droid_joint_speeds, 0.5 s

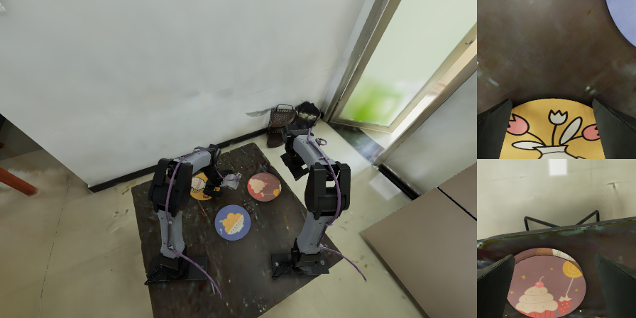R joints 1 106 87 -63 25 71, 365 -262 107, 12 -42 -90, -95 -31 1, 85. L joints -17 116 79 -56 24 97, 331 89 17, -16 -37 -91, -92 40 0, 85. Camera -117 13 827, 62 -3 -79, -4 -100 1

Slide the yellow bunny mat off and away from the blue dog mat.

[0.00, 0.00, 0.00, 0.00, 0.00, 0.00, 0.01, 0.24, 0.06, 0.10, -0.02, 0.00, -0.04, 0.02]
